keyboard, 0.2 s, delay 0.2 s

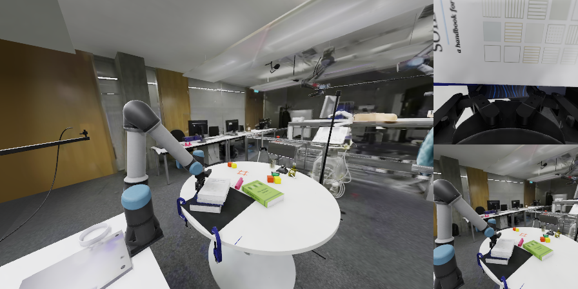R -144 524 880, -1 100 0, -23 0 -97, 85. Camera 590, -1 20 98, 100 5 0

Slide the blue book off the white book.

> a11 f2 w1
